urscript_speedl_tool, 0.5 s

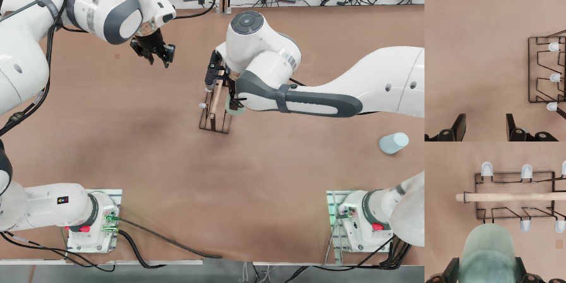R 63 789 401, 1 100 0, 22 0 98, 61. L -197 730 505, 0 100 0, 97 0 -22, 46. Camera 1050, -3 95 30, 100 3 0

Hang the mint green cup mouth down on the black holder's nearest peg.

speedl(in_tool([0.019, -0.005, 0.107, 0.00, 0.00, 0.00]), a=5) # right
rq_move(188) # right
speedl(in_tool([0.000, 0.000, 0.000, 0.00, 0.00, 0.00]), a=5) # left
rq_move(116) # left
